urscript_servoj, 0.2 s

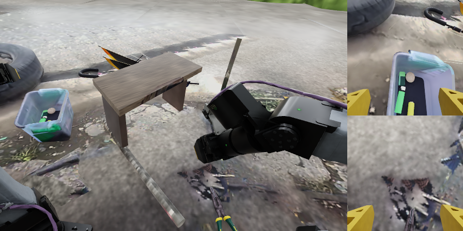R joints 55 69 60 -49 16 23, 209 -92 192, 51 26 -82, 46 -89 1, 60. L joints 49 92 79 -22 21 3, 355 621 255, 77 33 -54, 48 -86 16, 62. Camera -101 -1 556, 76 5 -65, 10 -99 4
servoj([0.9544, 1.2034, 1.0471, -0.8633, 0.2711, 0.3938]) # right
rq_move(91) # right
servoj([0.8467, 1.6136, 1.3706, -0.3778, 0.3723, 0.0570]) # left
rq_move(85) # left

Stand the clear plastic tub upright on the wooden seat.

servoj([0.9564, 1.2017, 1.0565, -0.8645, 0.2680, 0.3876]) # right
rq_move(89) # right
servoj([0.8389, 1.6699, 1.3396, -0.3830, 0.3119, 0.1017]) # left
rq_move(89) # left
